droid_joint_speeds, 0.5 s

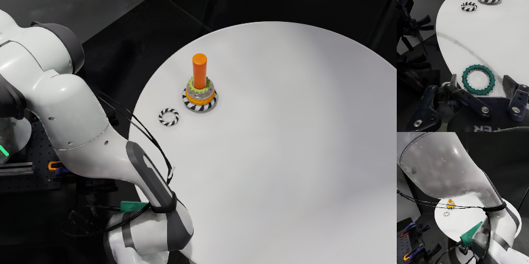R joints -35 47 -14 -103 49 101 21, 431 -257 9, 11 76 -64, 99 -16 -1, 88. Camera 494 -744 1210, 4 51 -86, 100 -8 0

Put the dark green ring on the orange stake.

[-0.01, 0.00, 0.01, 0.00, 0.00, 0.00, 0.00, 0.00]
